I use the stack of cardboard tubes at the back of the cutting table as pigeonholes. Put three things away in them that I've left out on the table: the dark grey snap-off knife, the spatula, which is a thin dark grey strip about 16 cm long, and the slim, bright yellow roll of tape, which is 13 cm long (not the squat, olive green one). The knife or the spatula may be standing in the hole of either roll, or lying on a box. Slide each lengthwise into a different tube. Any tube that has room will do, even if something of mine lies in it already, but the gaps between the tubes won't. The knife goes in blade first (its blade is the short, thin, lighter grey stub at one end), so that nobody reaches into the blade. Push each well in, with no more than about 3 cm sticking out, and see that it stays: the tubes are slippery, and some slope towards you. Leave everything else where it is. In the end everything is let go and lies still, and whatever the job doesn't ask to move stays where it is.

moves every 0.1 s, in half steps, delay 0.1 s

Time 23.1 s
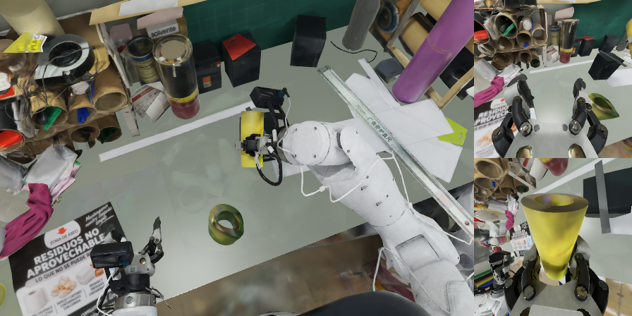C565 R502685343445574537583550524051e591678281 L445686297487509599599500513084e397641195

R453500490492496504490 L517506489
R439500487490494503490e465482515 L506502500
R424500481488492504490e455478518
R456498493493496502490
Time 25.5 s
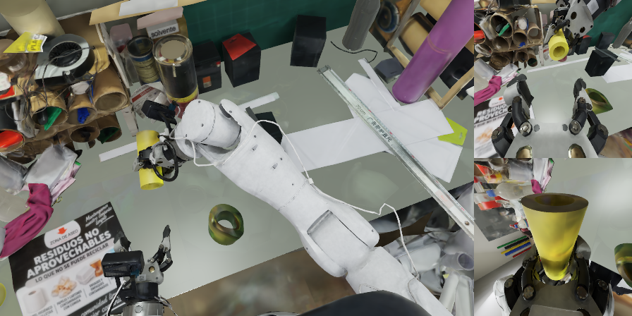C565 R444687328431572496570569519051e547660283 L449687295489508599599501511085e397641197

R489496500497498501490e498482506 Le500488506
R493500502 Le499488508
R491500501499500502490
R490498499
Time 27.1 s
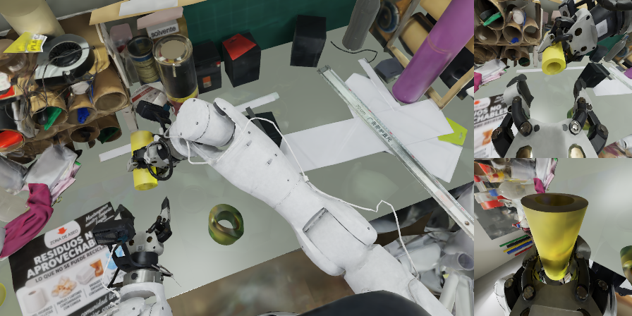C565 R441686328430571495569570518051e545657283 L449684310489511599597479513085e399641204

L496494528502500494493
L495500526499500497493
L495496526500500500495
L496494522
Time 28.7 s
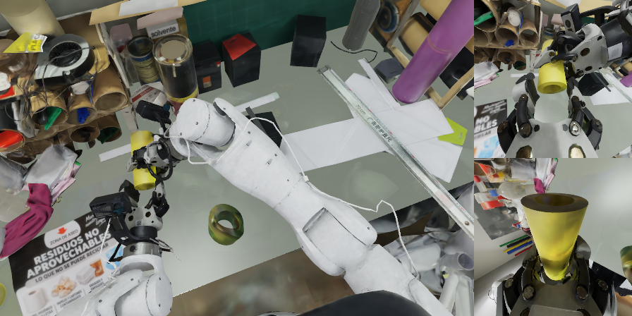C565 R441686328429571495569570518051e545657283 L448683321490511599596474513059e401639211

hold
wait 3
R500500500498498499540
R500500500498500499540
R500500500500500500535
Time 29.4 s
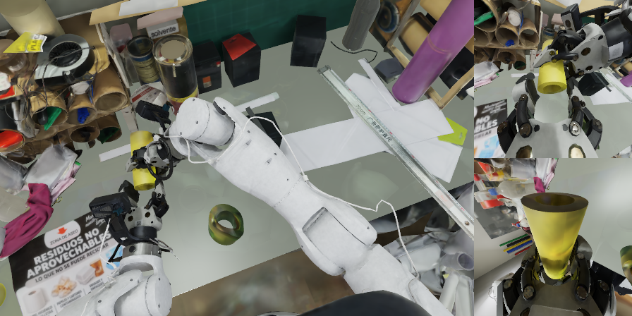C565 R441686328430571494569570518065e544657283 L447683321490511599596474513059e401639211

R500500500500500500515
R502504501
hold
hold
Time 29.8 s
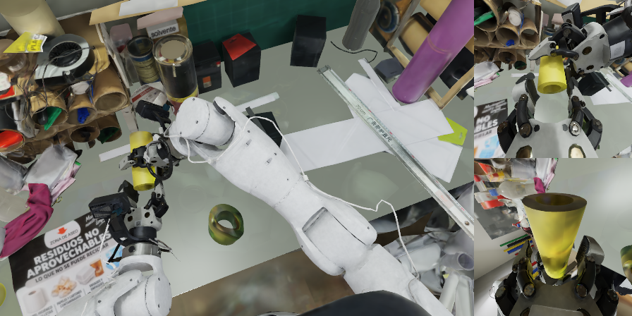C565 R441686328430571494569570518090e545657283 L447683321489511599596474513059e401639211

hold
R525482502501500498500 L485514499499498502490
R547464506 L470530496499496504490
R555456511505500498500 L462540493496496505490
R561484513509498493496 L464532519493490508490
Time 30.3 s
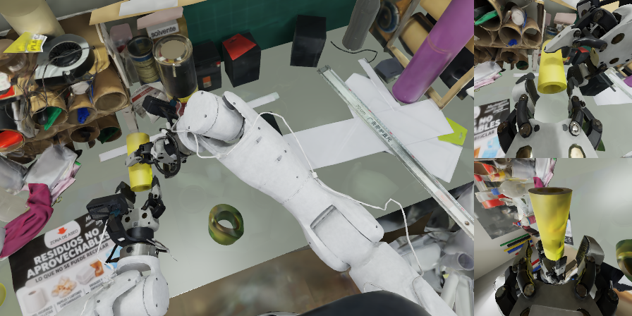C565 R447682328430572494570569517090e549658285 L444686321488512599596476514059e401640211

R566506517513496488500 L467520546492486512490
R571520521514496484500 L477510560493486513490
R570518518514496484495 L474506561493486513490
R570518518514498484495e560490521 L473504563493486513490
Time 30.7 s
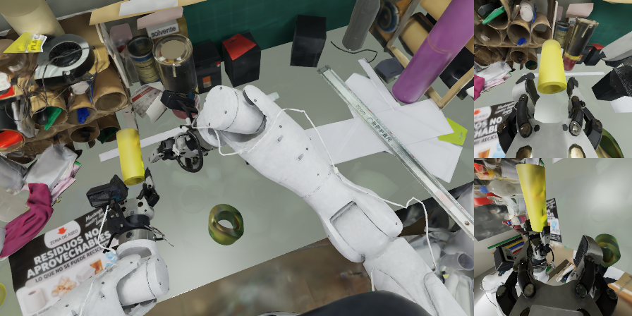C565 R460682332437578498575561525086e559659289 L437691329478516596596485525059e405641217

R572520519514498484500e562484522 L472504562493486514490
R547512517511498487500 L482500538497492509490
R544510514510498489495 L482500538497492508490
R557514514511496487495 L474508548492488510490
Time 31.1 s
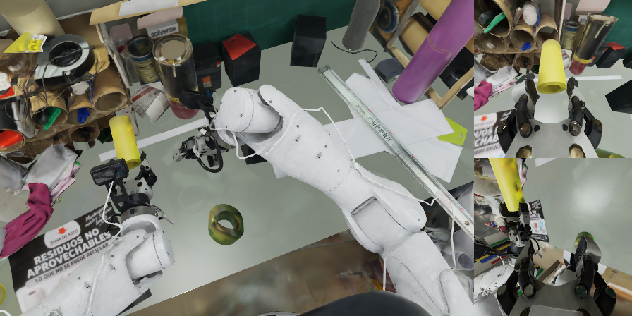C565 R472685335445583504580552530081e569657292 L433692339469519593594493533059e410641226

R571518521514496484500 L472506560491486514490
R544512514510498489500e540476512 L482500538497492509490
R542508513510498491495e541472510 L493500514
R561514520514496486495
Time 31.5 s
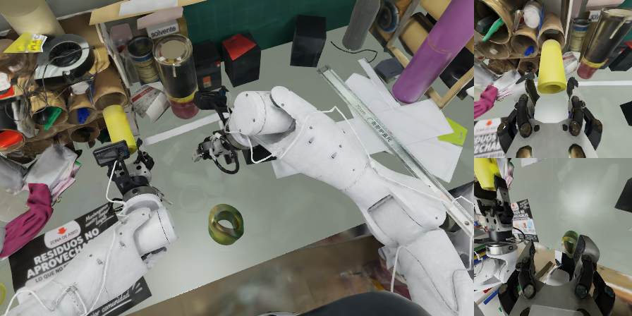C565 R482688338452587509583543535077e577655294 L429692347461520590592500539059e416641232

R573518522514496484500 Le506484508
R543510511508498488500 Le507480511
R543510511508498488500e533474503 L500496500
R557512514511496487500e544470503
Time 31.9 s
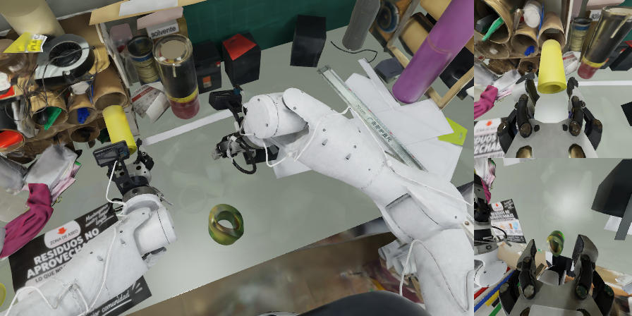C565 R493691341460590515586532539073e585652295 L429693347462520590592501539059e416639233

R574516524515496482500
R544510514510498491500
R543510511508498490491 Le509480512
R559516514511496487491e539478497 Le511478512
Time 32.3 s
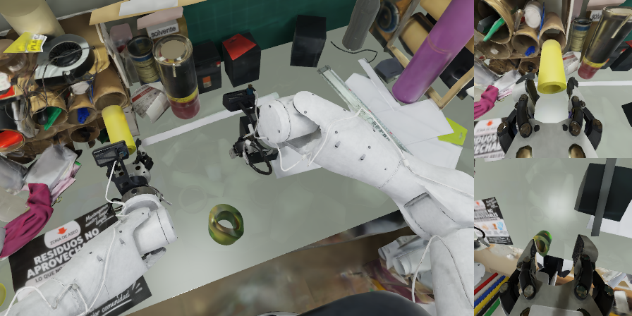C565 R504694344467592521588521543072e593648295 L428693347461520590592500540059e416638233

R565518519512498485494e544474495 L503496503
R546510514510498489500
R535506510508498490495
R533506508507498492500
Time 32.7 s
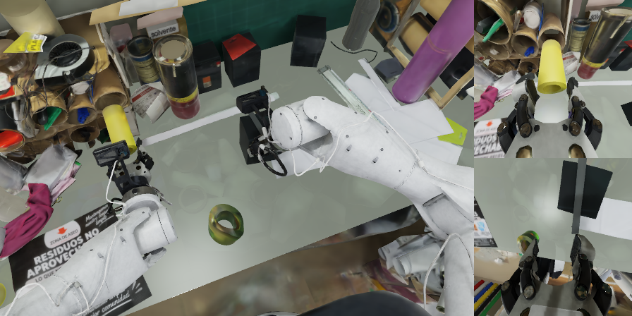C565 R515696347475593527588511545064e599645294 L429693347462520590592501539059e417636235

R533508508507498492500 Le509480510
R527506507506498494500e518480496 Le511478512
R521504505504498495500e515478499 L500496500
R519502507504498495500
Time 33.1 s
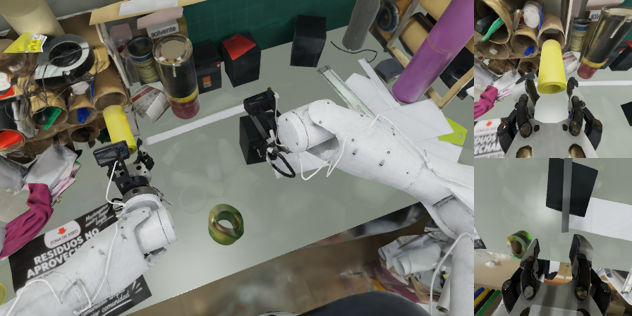C565 R521698348479593530588505547060e602644293 L429693347462520590592501539059e418634236

R513502505
R511502504503498497500
R511502504 Le511480510
R510504501503500497500 Le512478513
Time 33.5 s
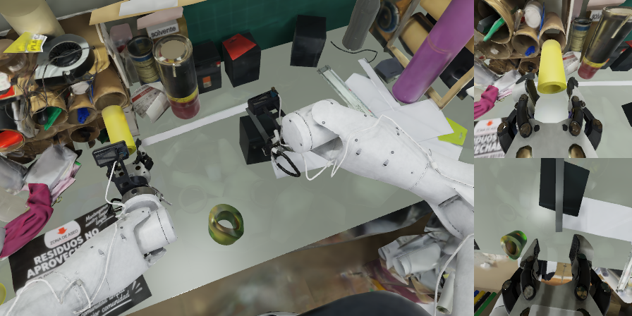C565 R524698350481593532588502547060e604642293 L428693347461520590592500540059e418633236

R512504502e507482498 L503496503
R506502500e506480500
R505498504
hold
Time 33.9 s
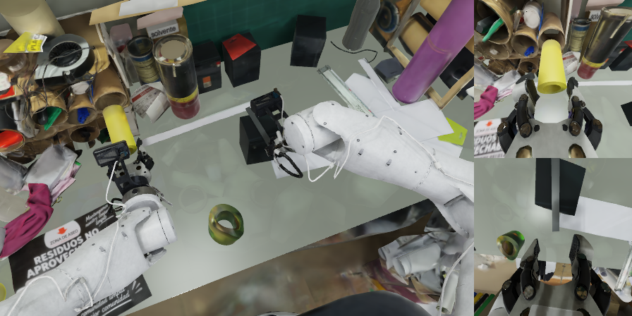C565 R525699350482593533588500547060e605640293 L429693347462520590592501539059e420631237

hold
hold
hold
hold
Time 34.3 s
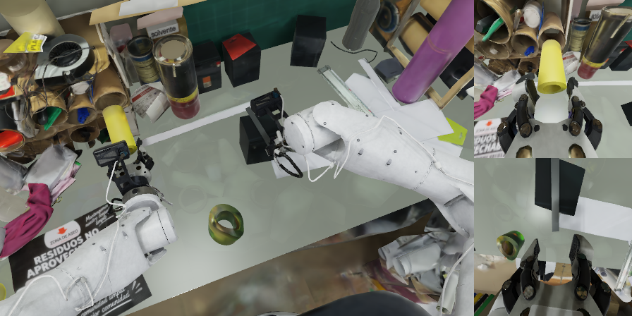C565 R525699350482593533588500547060e605640293 L429693347462520590592501539059e420631238

hold
R496518505500498500493 L493498519504502501490
R494538511501498498493 L487498538508504503490
R497550509499500497490 L475502553
R495546507498500499494 L470506561
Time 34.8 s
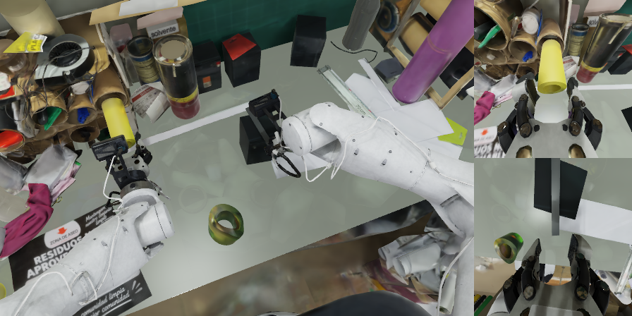C565 R525703352482593533588500548053e604641293 L427692353463517591593500537059e422632239

R498528506 L479500541
R497520501 L479500541
R497516503 L479506548
R497516501 L479502541
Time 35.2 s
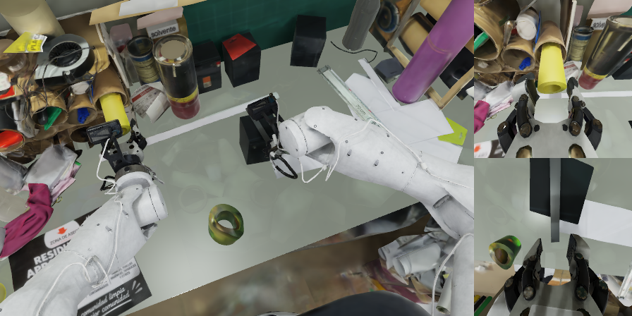C565 R524708353482593533588500548049e603644293 L423692363463517592593500537059e428634243

R499514502 L482504534
R499512502 L485508531
R497512501 L486506527
R497510501 L488506517
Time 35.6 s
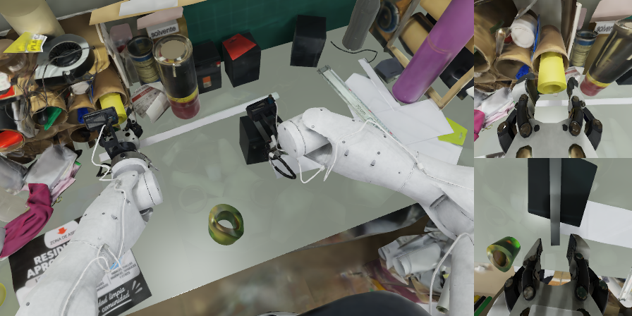C565 R524710354482593533588500548049e602645293 L420692370463516592593500537059e433638246

R500510500 L491506514
R500508500 L493508513
R500508500 L494506511
R500506500 L495506509
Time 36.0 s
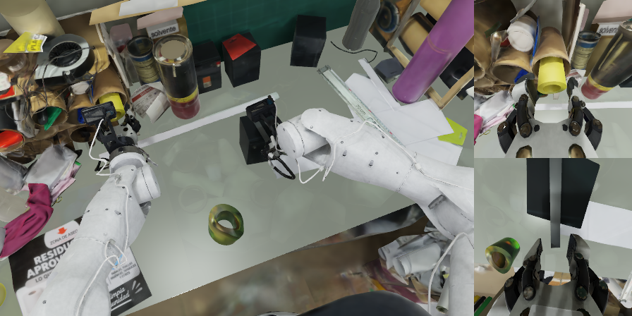C565 R523711354482593533588500548049e601645293 L418692374463516591593500537059e437640248

R500506500 L495506509
R498506499 L495508509
R498508499 L495508509
R500506500 L496508505
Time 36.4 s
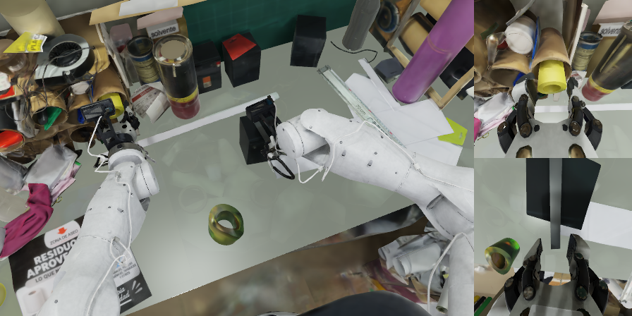C565 R523712354482593533588500548049e601645293 L417692376463516591593500538059e439642248

R500504500498500499460 L500506500499500502520
R500502500498500499460 L499506497499500502520
R501502498500500500464 L499506497498500499517
R501502498500500500483 L501508498
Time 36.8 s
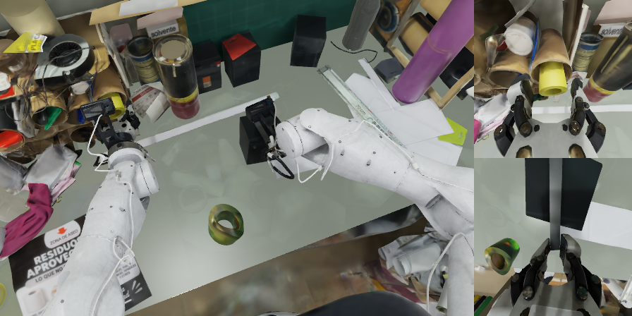C565 R523713354482593532588500548018e601646294 L417692376463516592593501538075e441643249

R501502498500500500483 L501506498
R500500500500500500483
hold
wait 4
R498478499 L505502485
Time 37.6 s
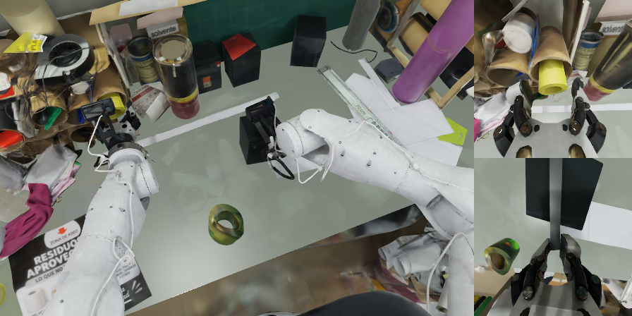C565 R523713354482593532588500548018e601645294 L417693376463517591593501537077e440643248

R497454497501498498490 L513502471
R492440499503494499490 L517502464
R490444499503492499490 L521500465
R486458493503488499490 L514500479500500500460
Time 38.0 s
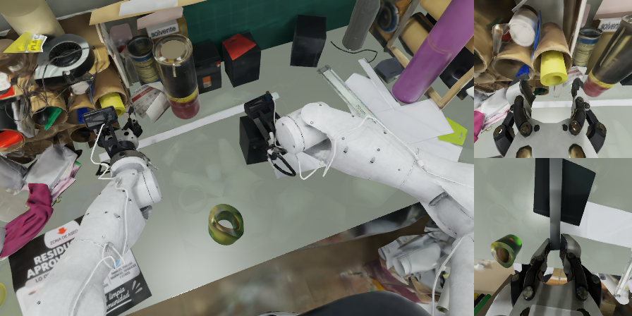C565 R523705353483593532587499550018e601642294 L419694370462517591593501538077e435639247

R480468491504484499490 L506498494500500500460
R478478486503480497490 L502496501502500501466
R478482484504480495490 L501496503502500501485
R476482483503480497490 L493498519500500500495
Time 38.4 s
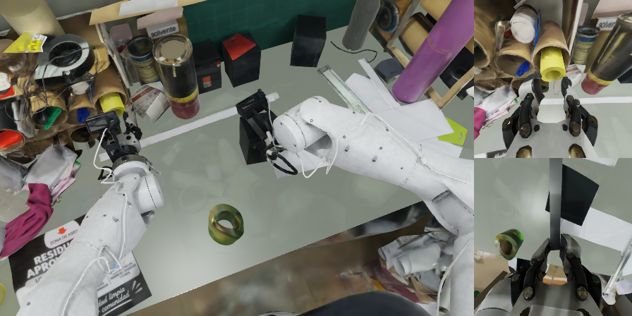C565 R519700351481593531580497560018e600639294 L420694368462517591592501538034e433638246

R476484483503478497490 L485500535
R476486485503478497490 L483498543
R474488482504478495490e489476502 L479500541
R478490486504480495490e490476503 L499500497501502503500
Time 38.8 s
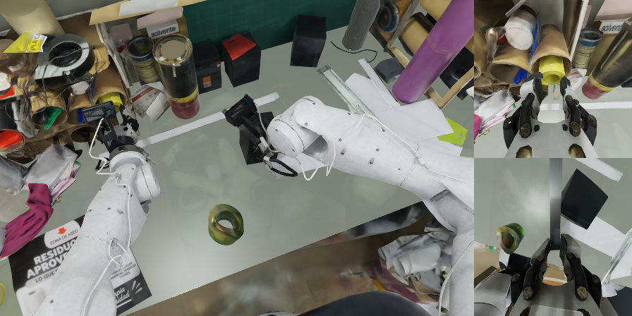C565 R514697347478593530570494571018e598637295 L417693375463517591593500538031e437641248

R481488489505482498490 L517500451501504503500
R482490490503486499490 L527502435
R479490486503484497490 L528496440499518502500e423466460
R476490483504480495490 L525496441499530504500e420468450
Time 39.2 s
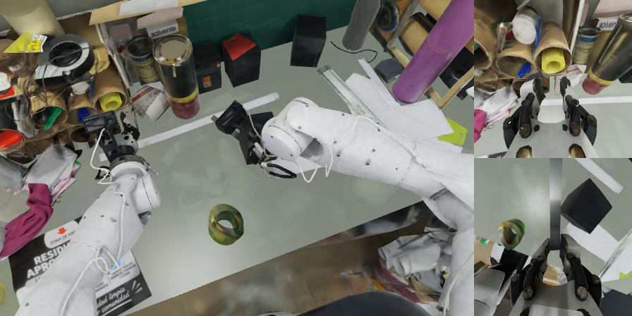C565 R510695345477593529561491579018e597635295 L420694367466516593594502534031e431637244

R475490481504478495490 L509494439499534504500
R474488482503476497490 L514492443499538508500
R474488482503476497490e487476502 L510494442499538510505
R476488483503478497490e487472502 L508496441499536508505
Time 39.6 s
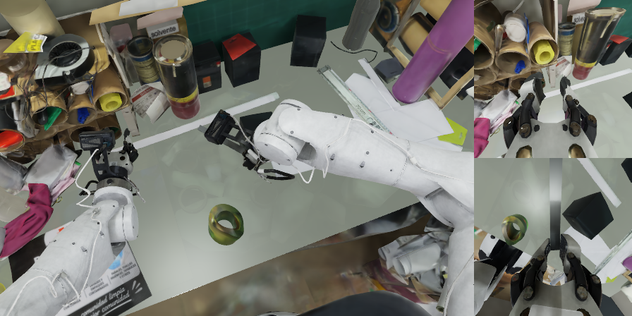C565 R506694341475593527547488587018e594633296 L424692356490516598599507509032e417630235

R476486485506478496490 L506494443499536508506
R476488485506478496490 L506496443499538508500
R474488482504478495490 L505494444499536508500e467484454
R475488481503478497490 L505496444499536510500e470488458
